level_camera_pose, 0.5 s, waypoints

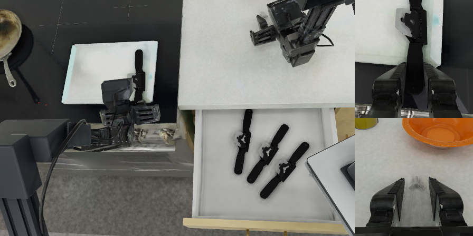R 126 825 625, -26 35 90, 96 -4 29, 35. L -243 824 373, -4 68 73, 100 1 4, 24. Camera 850, -15 92 36, 99 16 0
R532706406474535590596496529035 L439706343496568573600501504024

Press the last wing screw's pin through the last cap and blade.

R532710406473535590595497530036 L439706343496568573600501504012
